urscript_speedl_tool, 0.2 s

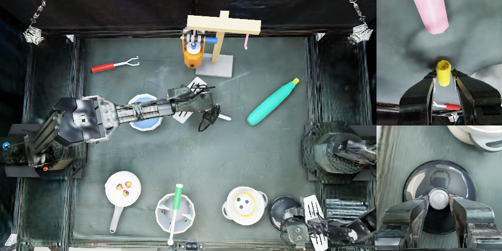R 307 809 -204, -40 91 -8, -17 1 99, 26. L -65 827 192, -41 88 22, -50 -2 -86, 19. Camera 843, -3 99 11, 100 3 0

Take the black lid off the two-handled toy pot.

speedl(in_tool([0.000, 0.000, 0.000, 0.00, 0.00, 0.00]), a=5) # right
rq_move(255) # right
speedl(in_tool([-0.003, 0.004, -0.004, 0.00, 0.00, 0.00]), a=5) # left
rq_move(255) # left
